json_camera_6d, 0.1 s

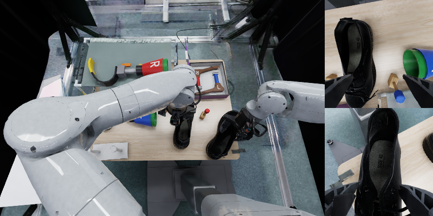R 310 122 683, -22 65 73, -86 -49 17, 65. L 53 37 658, -1 40 92, -99 -15 5, 77. Camera 792, 0 -32 -95
{"right": {"position": [0.310, 0.122, 0.683], "rotation": [-0.468, 0.590, -0.658, -0.857, -0.485, 0.174], "gripper": 0.065}, "left": {"position": [0.053, 0.037, 0.658], "rotation": [-0.156, 0.903, -0.400, -0.988, -0.148, 0.051], "gripper": 0.077}}

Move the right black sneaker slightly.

{"right": {"position": [0.308, 0.110, 0.677], "rotation": [-0.344, 0.657, -0.670, -0.924, -0.365, 0.117], "gripper": 0.024}, "left": {"position": [0.053, 0.037, 0.658], "rotation": [-0.157, 0.903, -0.401, -0.987, -0.149, 0.052], "gripper": 0.078}}
